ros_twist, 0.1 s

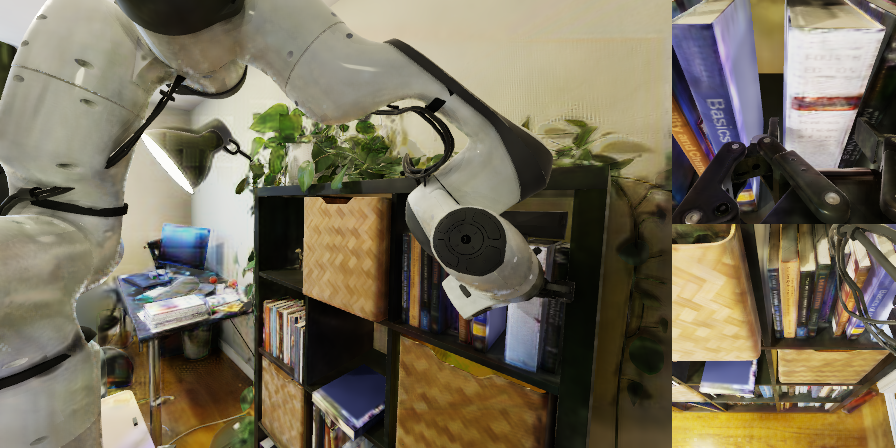R 628 -370 502, 94 -3 -34, -3 -100 0, 68. Camera 16 -450 653, 72 69 -7, 69 -73 2

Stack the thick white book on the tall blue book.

twist: {linear: {x: -0.002, y: -0.002, z: -0.004}, angular: {x: 0.00, y: 0.00, z: 0.00}}
gripper: {position: 0.068}
